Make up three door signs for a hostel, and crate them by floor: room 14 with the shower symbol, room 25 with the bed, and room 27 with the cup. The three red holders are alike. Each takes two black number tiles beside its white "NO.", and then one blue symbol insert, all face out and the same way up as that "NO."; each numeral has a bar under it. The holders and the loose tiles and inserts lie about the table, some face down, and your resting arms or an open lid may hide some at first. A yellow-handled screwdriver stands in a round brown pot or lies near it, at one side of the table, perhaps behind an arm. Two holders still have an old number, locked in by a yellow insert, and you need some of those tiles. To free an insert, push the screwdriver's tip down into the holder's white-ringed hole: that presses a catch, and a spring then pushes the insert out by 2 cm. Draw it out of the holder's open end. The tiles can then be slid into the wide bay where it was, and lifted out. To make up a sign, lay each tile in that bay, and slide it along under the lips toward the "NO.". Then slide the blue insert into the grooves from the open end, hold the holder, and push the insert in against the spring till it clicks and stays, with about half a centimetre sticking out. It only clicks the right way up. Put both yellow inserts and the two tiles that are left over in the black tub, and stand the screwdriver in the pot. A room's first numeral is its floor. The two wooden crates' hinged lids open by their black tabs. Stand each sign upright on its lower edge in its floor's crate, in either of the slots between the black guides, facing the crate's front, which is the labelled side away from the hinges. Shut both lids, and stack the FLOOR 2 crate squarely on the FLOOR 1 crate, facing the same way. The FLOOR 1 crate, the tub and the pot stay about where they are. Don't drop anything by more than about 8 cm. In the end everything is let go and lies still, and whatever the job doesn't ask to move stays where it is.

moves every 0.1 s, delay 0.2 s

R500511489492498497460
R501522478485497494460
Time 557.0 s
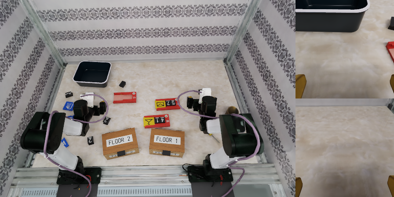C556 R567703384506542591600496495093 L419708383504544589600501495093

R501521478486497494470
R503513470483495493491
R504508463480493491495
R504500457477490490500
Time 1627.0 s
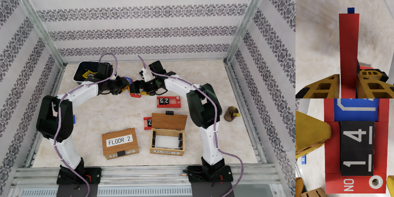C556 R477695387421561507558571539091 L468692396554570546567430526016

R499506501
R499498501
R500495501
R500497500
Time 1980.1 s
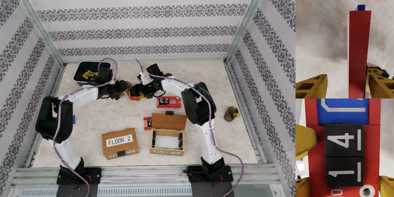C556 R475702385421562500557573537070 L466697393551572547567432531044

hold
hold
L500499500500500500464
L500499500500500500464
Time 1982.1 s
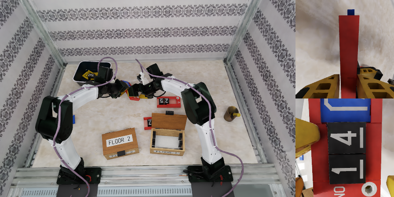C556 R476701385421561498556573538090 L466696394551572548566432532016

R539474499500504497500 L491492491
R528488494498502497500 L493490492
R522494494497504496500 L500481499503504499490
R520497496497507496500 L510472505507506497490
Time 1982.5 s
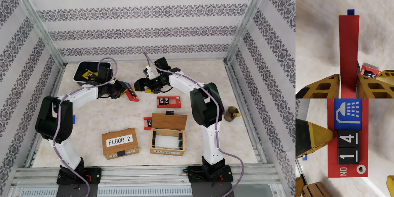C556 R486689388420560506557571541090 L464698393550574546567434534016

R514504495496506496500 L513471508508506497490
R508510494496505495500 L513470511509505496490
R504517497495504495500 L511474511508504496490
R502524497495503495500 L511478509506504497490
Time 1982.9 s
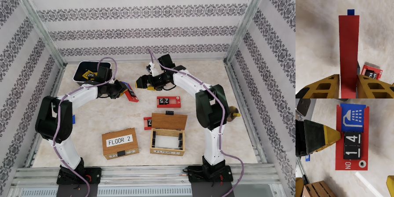C556 R487684388420559508557571541090 L464697393550573546568434531016

R501526497495503495500 L512479510506504497490
R498527497495502495500 L513479512507504497490
R498526497495502495500 L512483509505504497490
R499525498495502495500 L511487507504504497490
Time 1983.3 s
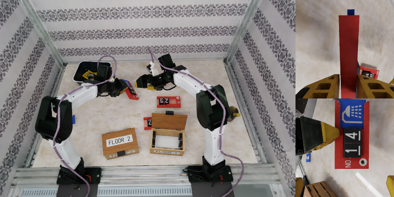C556 R487684387420559509557571540090 L465694395551572548568432529016

R501526499495503495500 L511488506504504497490
R502526500495503495500 L511487506504503497490
R502526500495503495500 L510486506504503497490
R502526500495503495500 L510486506504503497490
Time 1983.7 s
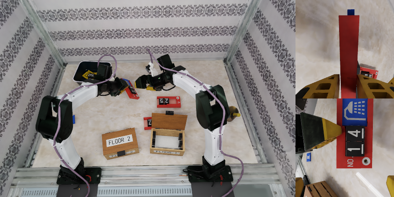C556 R486684387420559508557572541090 L465694395551571548568432528016

R502525499495502495500 L509487505504503497490
R502522499496501496500 L507491503503502498490
R501517500497501497500 L504496502
R501511499498501498500 L502498502
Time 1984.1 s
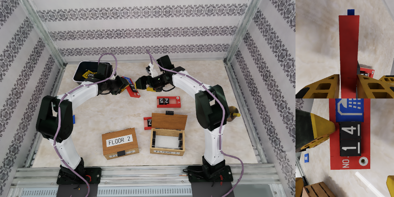C556 R486688387422562509560571538090 L467691397554569548567430525016

R500503500 L500498502
L500499502
R499498501
R499498500
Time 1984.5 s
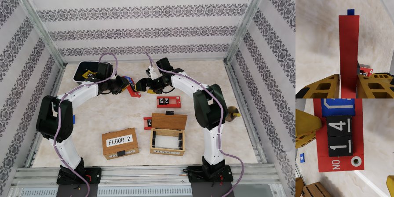C556 R487691387423564508562570536090 L468691397554568549567430524016

R499498500
R500498500
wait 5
R493501503501499501500
R486503505502499502500
R481507506502498503500
R480509506501498502500
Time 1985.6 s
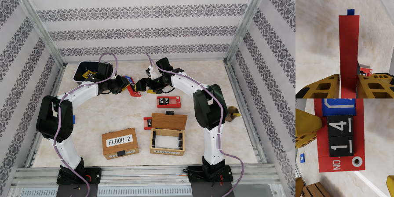C556 R486691387423563508561570536090 L468691397555568549567429524016

R483507506
R485502507
R489496508503500502500
R490495509503500502500
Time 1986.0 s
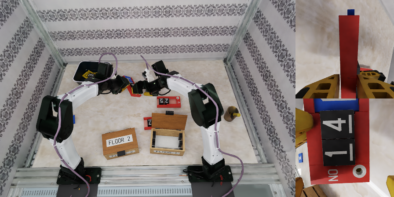C556 R481697386423563505560571536090 L468691397555568549567429524016

R491497508503500502500
R490500507
R489501506
R491501505501500500500
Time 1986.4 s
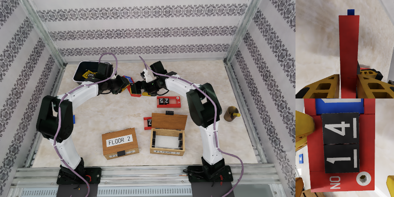C556 R479697387422562506559571537090 L468691397555568549567429524016

R494500506
R496498507
R497496507
R498496506
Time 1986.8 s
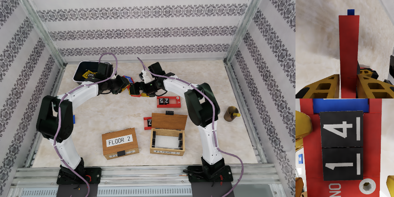C556 R478698386422562505559571538090 L468691397555568549567429524016

R498496506
R499497504
R499499502
hold
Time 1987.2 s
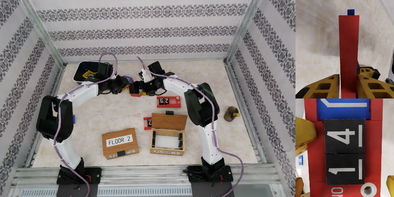C556 R477697388422562506559571539090 L468691397555568549567429524016

R500502499
R500502498
R501501499
hold
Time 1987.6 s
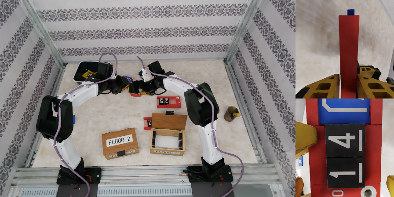C556 R477697388422562507559571538090 L468691397555568549567429524016

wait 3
R500500499500500500469
R500500499500500500469
R500500499500500500484
R500500499500500501491
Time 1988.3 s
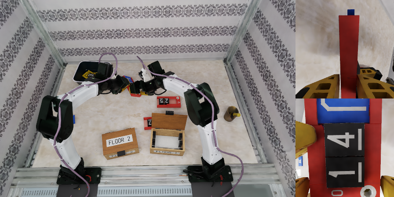C556 R477697388422562507560571538070 L468691397555568549567429524016

R500500499500500501490
R500500499500500501490
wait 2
L499500500500500500522
L499500500500500500522
L499500500500500500517
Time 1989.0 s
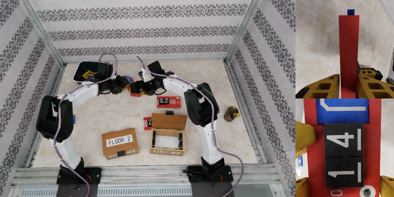C556 R477698388422562507560571538070 L468691397555568549567429524020

R498495502 L499503497
R498493503 L498505496
R498493502 L498505496
R498494502 L491502490496500502500
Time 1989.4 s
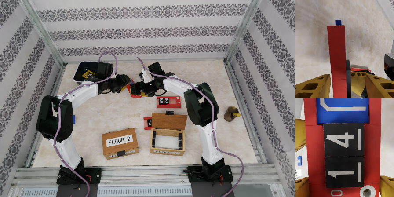C556 R477699387422563506560571536070 L468690398555567550566429522037

R498494502 L485499483495501502500
R498494502 L477490477495500502500
R498494502 L474481474496500502500
R499495501 L473478473497500501500
R499495501 L479487476497501501500
R499495501 L485495478496501501507
